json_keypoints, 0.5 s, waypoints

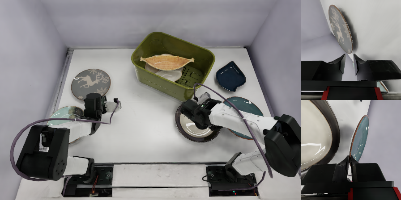R 203 -291 105, 43 -65 -62, 17 -62 77, 6. L 340 337 55, 79 16 -59, -58 -12 -81, 28. Camera -108 43 854, 49 0 -87, -1 -100 0
{"right": {"points": [151.1, -212.4, 179.2, 200.7, -283.0, 94.8, 205.1, -298.9, 114.6]}, "left": {"points": [245.5, 317.5, 126.2, 326.5, 333.7, 35.8, 354.3, 339.6, 74.7]}}

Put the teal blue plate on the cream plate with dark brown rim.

{"right": {"points": [137.2, -65.8, 159.2, 184.8, -141.2, 78.4, 191.0, -151.7, 94.3]}, "left": {"points": [246.2, 318.4, 123.8, 326.2, 334.8, 32.5, 354.8, 340.6, 71.7]}}
